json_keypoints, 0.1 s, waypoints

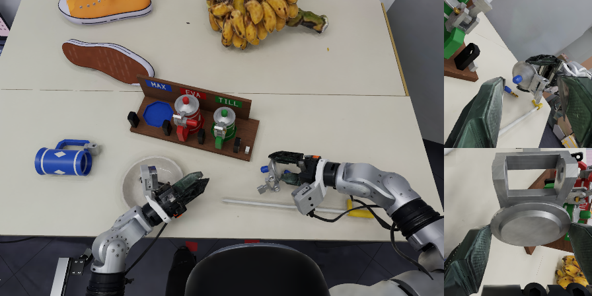R 283 -106 80, 36 77 -53, 43 37 82, 65. L 254 61 117, 54 -83 9, -57 -30 76, 44. Camera 79 30 678, 39 -2 -92, -5 -100 0
{"right": {"points": [240.0, -198.0, 144.2, 264.6, -121.9, 45.2, 300.8, -90.1, 114.9]}, "left": {"points": [189.1, 161.3, 106.4, 236.0, 51.7, 141.1, 272.6, 70.5, 92.4]}}

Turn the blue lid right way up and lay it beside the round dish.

{"right": {"points": [223.7, -172.6, 143.7, 265.5, -75.0, 83.7, 280.2, -66.3, 124.2]}, "left": {"points": [175.5, 152.7, 96.0, 213.7, 45.9, 146.9, 248.8, 52.4, 93.1]}}
